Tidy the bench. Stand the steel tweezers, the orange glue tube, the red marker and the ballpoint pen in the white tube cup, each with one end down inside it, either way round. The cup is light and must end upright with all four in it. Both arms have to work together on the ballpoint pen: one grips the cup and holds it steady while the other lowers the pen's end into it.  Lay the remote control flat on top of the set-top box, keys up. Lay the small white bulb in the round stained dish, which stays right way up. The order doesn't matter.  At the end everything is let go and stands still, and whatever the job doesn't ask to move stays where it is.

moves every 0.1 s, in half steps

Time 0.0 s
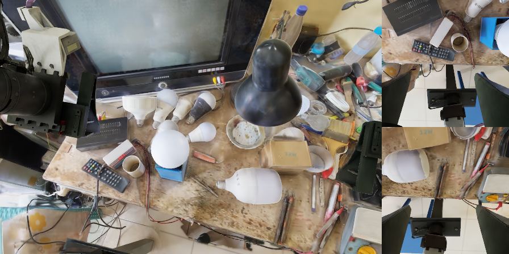C563 R576585268508590542598500480087 L443583296512588546598498478087

R477502507499506498500 L499514496502492499500
R452502515501512497500 L498528492506486500500
R418500525504522494500 L496546482512472498500
R398494529510532493500 L495550470518464498500
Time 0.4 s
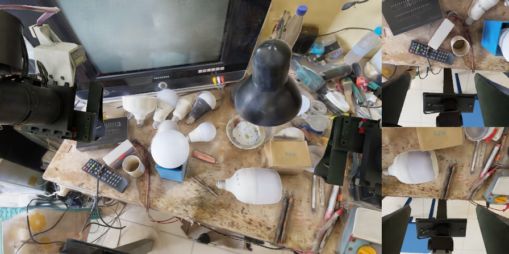C563 R565587272509591541598499481087 L444591295509587548599498485087

R389484527518538492500 L492558463520456498500
R391478527525544494500 L488562464520452496500
R396474529532542496500 L485568467519450494500
R396470536537538498500 L484570469519450494500
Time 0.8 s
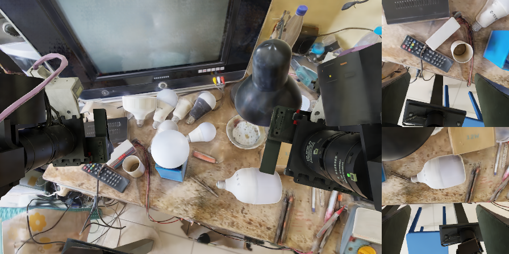C563 R543586276516586548596497473087 L443604289499582557600497506087

R398470550538532500500 L484570469520448496493
R398470562540526502500 L484570471522448497493
R408474574540522502500 L483570472524448496487
R416476578538518500500 L478570471524446496491
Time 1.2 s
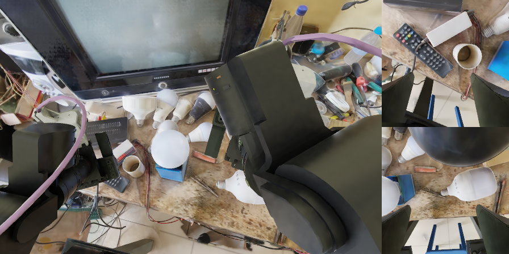C563 R523585285519577561595502468087 L442619284487577563596494527075

R430482582535516499500 L476568472524444496486
R437490585534514500500 L477566474524444496491
R448500586529512499500 L475562474526442496489
R452506587527512498500 L474558477528442495493
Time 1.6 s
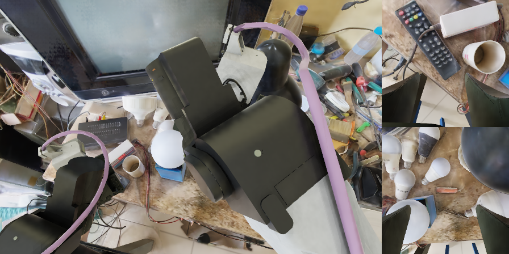C563 R511587300521568570594506465087 L441634277473572564588491547060

R461516586522512495500 L474560490530444495500
R464524585518512496500 L472560503532446494500
R473538580513514496500 L475534508524460496500
R479548578510514497500 L481510506516474499500
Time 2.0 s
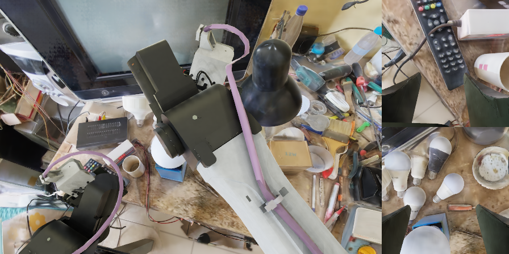C563 R505596313526564573593505463087 L438644275461566564575483564057

R487570569499518498500 L490492509513486500500
R493586563492522501500 L494490508509492501500
R504600545482528504500 L494492506507494502500
R516608529477532505500 L496494506504496501500
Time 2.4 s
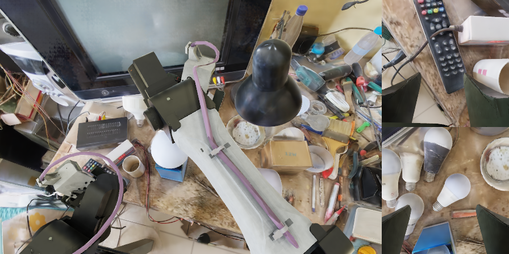C563 R503615320534570562589496455087 L437643276459564564573481566057

R516600512475534508500 L497494505
R513594502476536510500 L499496503
R518592496478538509500
R522592497480538509500
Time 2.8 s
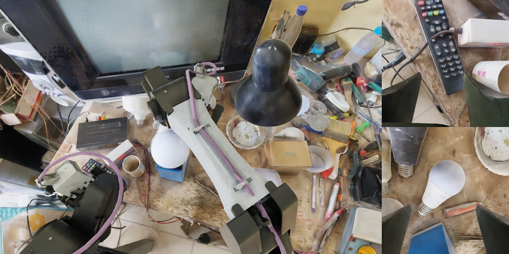C563 R507633317544580541581484444087 L437643276458564565572480566057

R516560503490528509500
R507524510501518508500
R499494511506512506500
R499490511508508504500
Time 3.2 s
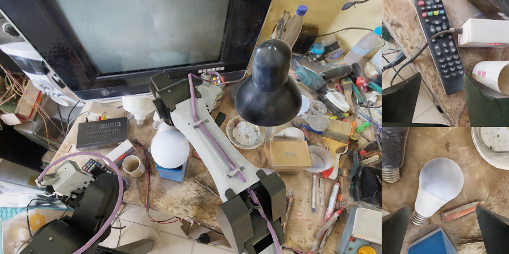C563 R509640317545583533577483438087 L437643276458564565572480566057

R500490513508506504500
R501494510505506503500
R501494508505504503500
R501496508
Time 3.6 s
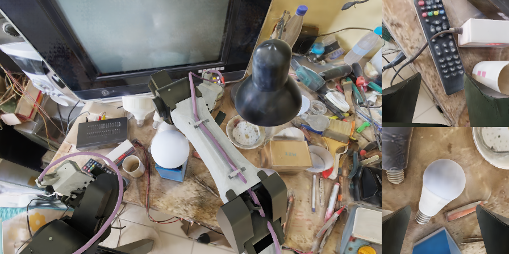C563 R508639318545583534576486436087 L437643276458564565572480566057

R505502503
R503502501
R503500501
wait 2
R511516507 L499510511
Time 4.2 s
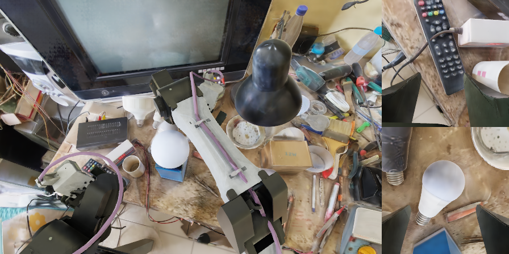C563 R508639319544583535575487435087 L437643277458563565572479566057

R519528515 L500520521
R523528505 L497526509
R523526499494498496500 L491536497489502506500
R516528499494496496500 L491536497491502505500
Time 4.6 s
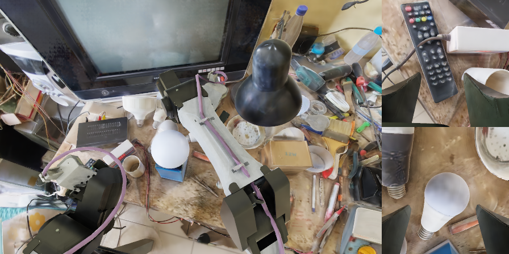C563 R511643322544582536574489434087 L439643282459561567571475566057

R513530496494496496500 L491536497491502505500
R514524498494496496500 L489534491491502505500
R516522497494496496500 L490532489491502505500
R514522498494496496500 L491528490491502505500
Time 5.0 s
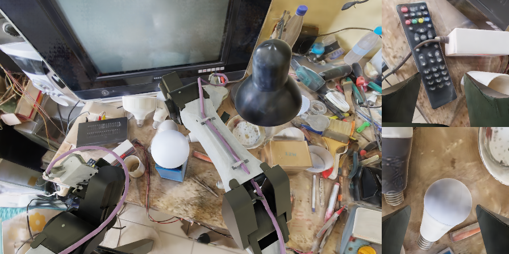C563 R512646323544582536574489434087 L438645283459561568571475566057

R513522494492496496500 L491526490491502505500
R513524494492496496500 L489524487490502503500
R511526494492496496500 L491522484490502503500
R510524493492496496500 L491522486490502503500
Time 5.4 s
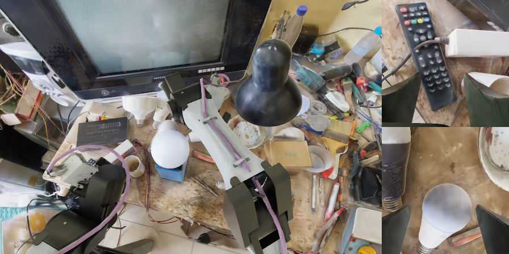C563 R513647324544582536574489434087 L438646284459562567571476566057

R508522491492496496500 L491520486493502504500
R506520487492496496500 L491520486493502504500
R505518488492496496500 L494514489494500502500
R505516488492496496500 L496508493
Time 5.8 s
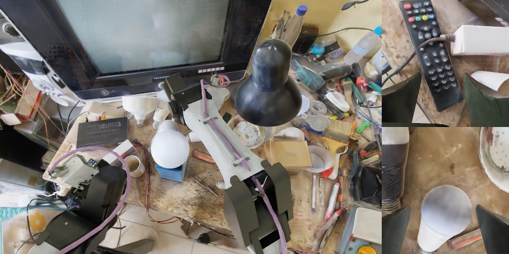C563 R514648324545582536574488434087 L437648282458563566572479566057

R503512491492496496500 L499504496
R503512491495496497500 L499504496
R502510493
R501504496
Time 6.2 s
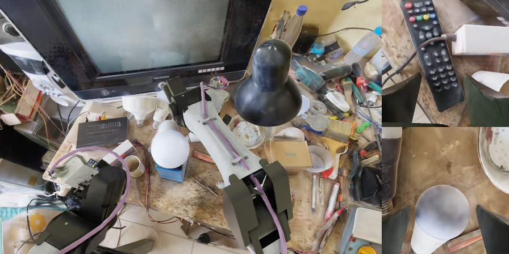C563 R515650322546582534575485435087 L437648282458563565572479566057

R498494501
R499494503
R499494503
R498494501
R498494501
R498494501
R498494501
R498494501
R498494501
R498494501 L501506502
R498494501 L499512504
R498494501 L500512506
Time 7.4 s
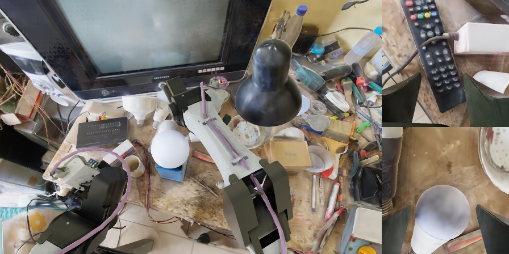C563 R514650322545582534575485436087 L437650282458564565572480566057

R500494500 L500508506
R498494501 L501508508
R498494501500500500492 L499506504497502505495
R498496501500500500492 L496504501491502511495
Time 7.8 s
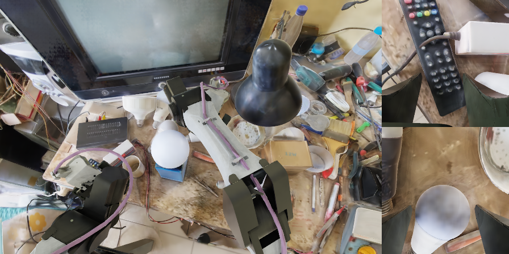C563 R514650322545582534575485436082 L437652282457564564572481567054

R499494503500500500484 L496500499488502516492
R499494503503500501484 L495496497485502519494
R497494503503500501484 L495494497486502521493
R499496503500500500484 L492498496486502521493
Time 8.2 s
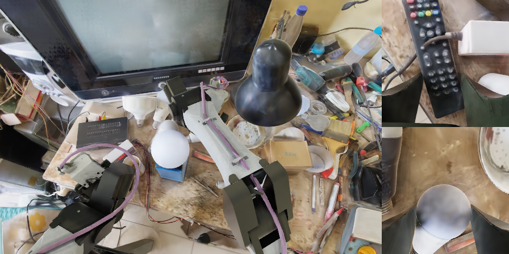C563 R514650322545582534575485436068 L436652282453565560573491568051

R499496503500500500492 L493496498490502516484
R497494505503500501492 L493498498494502513492
R499500503502500499492 L494498496495502510492
L494498496494502508492
